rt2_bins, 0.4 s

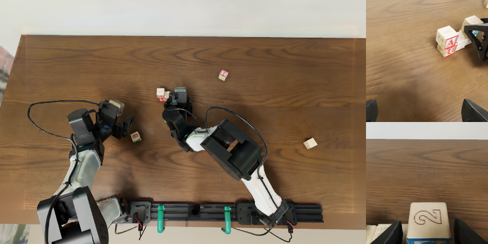R 444 58 53, 96 2 -27, 2 -100 1, 43. L 335 252 115, 75 -43 -51, -48 -88 2, 69. Camera 27 37 896, 33 1 -94, 1 -100 0

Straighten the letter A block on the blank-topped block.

0 123 131 139 130 126 130 88 143 109 137 147 163 145 59
